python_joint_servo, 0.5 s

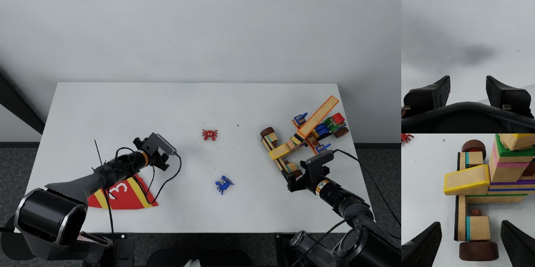R joints -37 77 -15 -96 -40 44, 250 -310 68, 65 30 -70, 43 -90 1, 69. L joints -20 91 -32 48 -12 -28, 325 145 54, 56 -34 -75, 64 75 14, 52. Camera -4 14 884, 42 -1 -91, 1 -100 1
right.servo_j([-0.650, 1.348, -0.265, -1.674, -0.691, 0.774])
right.gripper.move(0.069)
left.servo_j([-0.348, 1.588, -0.559, 0.845, -0.205, -0.489])
left.gripper.move(0.052)

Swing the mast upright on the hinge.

right.servo_j([-0.541, 1.490, -0.260, -1.429, -0.640, 0.590])
right.gripper.move(0.068)
